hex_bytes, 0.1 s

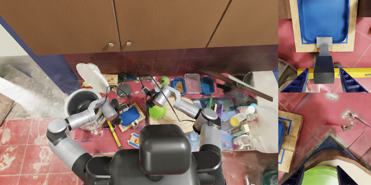R 69 1194 459, -27 93 26, 69 0 73, 50. L -165 1188 326, 10 99 7, 54 0 -84, 49. Camera 1307, -1 91 41, 100 1 0

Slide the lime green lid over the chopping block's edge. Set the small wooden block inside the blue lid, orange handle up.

80080080080080080084F7B48857DF7EC7F87DB9C9
